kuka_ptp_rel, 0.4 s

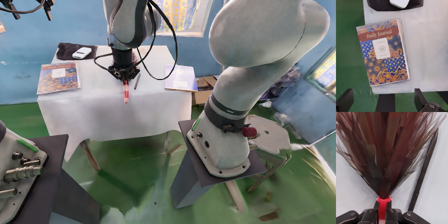R joints 12 18 23 -149 -23 164 58, 326 -20 19, 0 -1 -100, -4 -100 1, 11. L joints 0 -21 -7 -149 -3 128 -6, 400 250 242, 1 0 -100, 0 -100 0, 88. Camera -244 -28 445, 64 -25 -73, -24 -96 12

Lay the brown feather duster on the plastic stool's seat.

R: PTP_REL {A1 -5.42, A2 -6.67, A3 7.19, A4 -1.35, A5 9.36, A6 -4.75, A7 -7.04}
R: GRIP(0.0)
